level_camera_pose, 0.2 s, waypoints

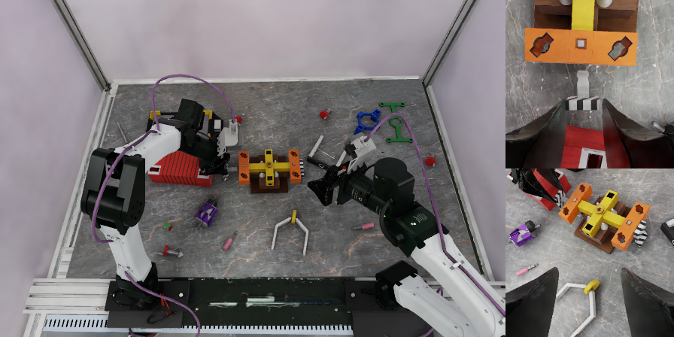R 142 742 403, -63 32 71, 78 28 56, 60. L -107 885 526, 70 71 6, 9 0 -100, 32. Camera 956, -3 86 50, 100 3 0
R535686351437532571578528556060 L473721381570571506509500400032

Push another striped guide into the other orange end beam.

L474722382570571506509500400018
